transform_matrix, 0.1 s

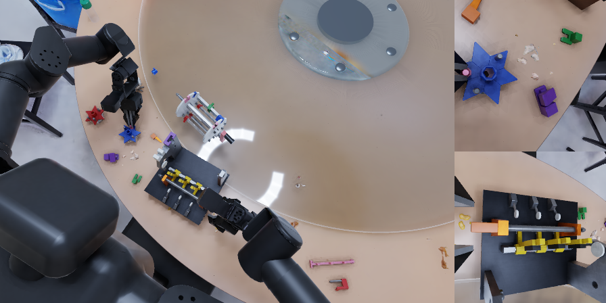R 221 -150 153, 0 50 -87, 100 1 0, 43. L 338 305 46, -47 -16 -87, -31 95 -1, 6. Camera 162 -221 1010, 26 16 -95, 52 -85 0
right matrix: -0.009 1.000 -0.005 0.221 0.866 0.010 0.500 -0.150 0.500 0.000 -0.866 0.153; gripper: 0.043
left matrix: -0.828 -0.306 -0.469 0.338 -0.258 0.952 -0.164 0.305 0.497 -0.015 -0.868 0.046; gripper: 0.006

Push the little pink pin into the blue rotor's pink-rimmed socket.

right matrix: -0.008 1.000 -0.006 0.221 0.866 0.010 0.499 -0.150 0.499 -0.001 -0.866 0.153; gripper: 0.044
left matrix: -0.828 -0.307 -0.469 0.338 -0.259 0.952 -0.165 0.304 0.497 -0.015 -0.867 0.041; gripper: 0.000
